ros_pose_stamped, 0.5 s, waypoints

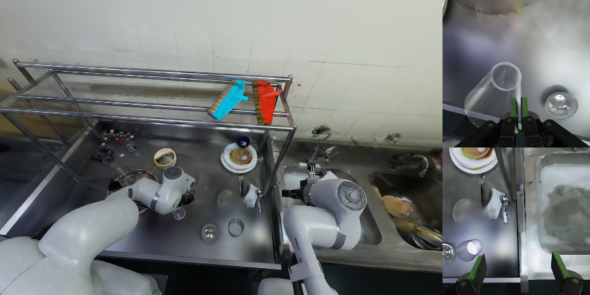R 348 -351 398, 48 1 -88, 1 -100 0, 87. L 366 168 167, 7 5 -100, 30 -95 -3, 7. Camera -40 -49 1096, 67 3 -74, 6 -100 2
right_pose: {position: {x: 0.3482, y: -0.3514, z: 0.3979}, orientation: {x: -0.969, y: -0.003, z: -0.247, w: 0.003}}
right_gripper: {position: 0.0874}
left_pose: {position: {x: 0.3665, y: 0.1680, z: 0.1669}, orientation: {x: -0.987, y: -0.153, z: -0.036, w: 0.019}}
left_gripper: {position: 0.0072}

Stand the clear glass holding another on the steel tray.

right_gripper: {position: 0.0876}
left_pose: {position: {x: 0.3992, y: 0.3765, z: 0.1517}, orientation: {x: -0.988, y: -0.148, z: -0.047, w: 0.023}}
left_gripper: {position: 0.0000}
